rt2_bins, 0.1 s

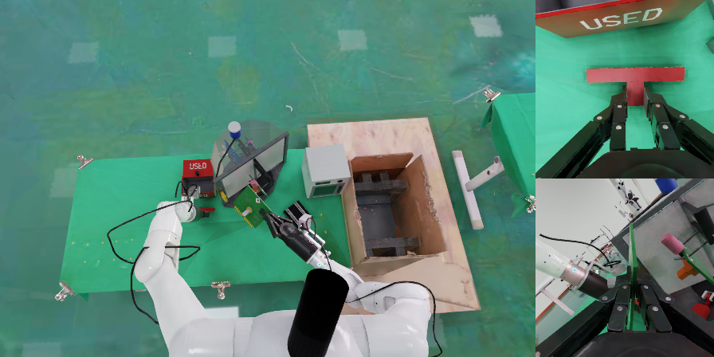R 420 74 256, 69 72 1, 57 -54 -62, 4. L 487 349 15, 26 -3 -97, -9 -100 0, 20. Camera 53 59 1468, 38 0 -93, -2 -100 -1

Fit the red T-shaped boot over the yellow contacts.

0 128 128 128 128 128 128 255 126 127 141 127 126 126 255
